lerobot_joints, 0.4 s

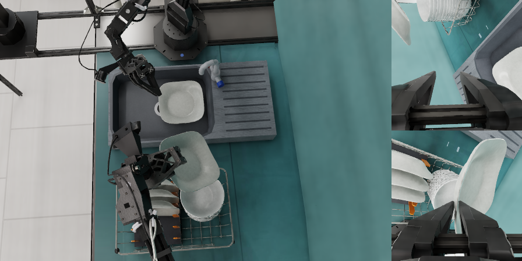R joints 20 -1 -13 -23 100 -11, -45 -106 329, 35 18 -92, 82 41 39, 3. L joints -48 -16 36 65 75 -17, -79 142 255, 52 -71 -47, -30 36 -88, 33. Camera 14 -285 1275, 2 29 -96, 100 -6 0
{"right_j1.pos": 20.4, "right_j2.pos": -1.4, "right_j3.pos": -12.7, "right_j4.pos": -23.5, "right_j5.pos": 100.0, "right_j6.pos": -10.9, "right_grip.pos": 5, "left_j1.pos": -47.8, "left_j2.pos": -15.9, "left_j3.pos": 35.9, "left_j4.pos": 65.2, "left_j5.pos": 75.0, "left_j6.pos": -16.7, "left_grip.pos": 53}

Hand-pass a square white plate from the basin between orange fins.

{"right_j1.pos": 14.8, "right_j2.pos": -1.1, "right_j3.pos": -23.0, "right_j4.pos": -2.8, "right_j5.pos": 115.1, "right_j6.pos": 31.0, "right_grip.pos": 0, "left_j1.pos": -49.1, "left_j2.pos": 5.3, "left_j3.pos": 24.0, "left_j4.pos": 45.1, "left_j5.pos": 88.9, "left_j6.pos": -38.7, "left_grip.pos": 55}
